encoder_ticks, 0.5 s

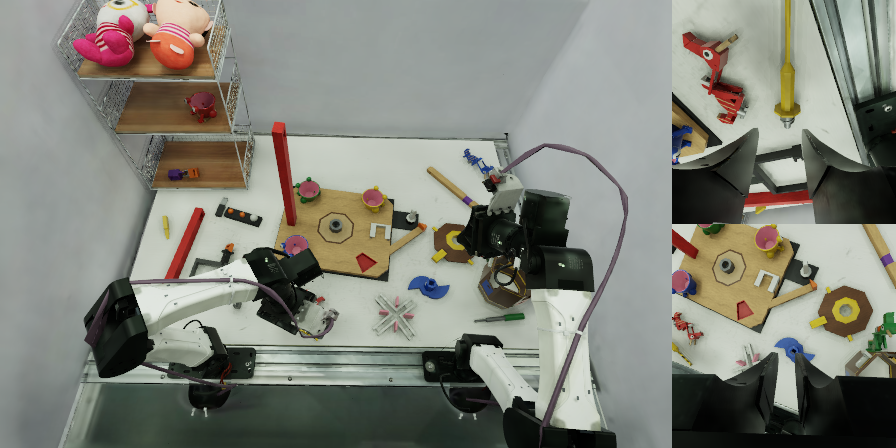R joints -4 52 70 -62 -21 -7, 219 -262 275, 71 31 -64, 29 -95 -13, 17. L joints -58 74 49 -61 8 59, 112 143 79, -6 -15 -99, -89 45 -1, 46. Camera -160 31 953, 51 -2 -86, 1 -100 3
2006,2643,2849,1348,1812,1963,17,1384,2887,2611,1357,2134,2715,46

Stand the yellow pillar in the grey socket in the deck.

1996,2638,2868,1384,1800,1934,17,1384,2892,2614,1343,2135,2716,45
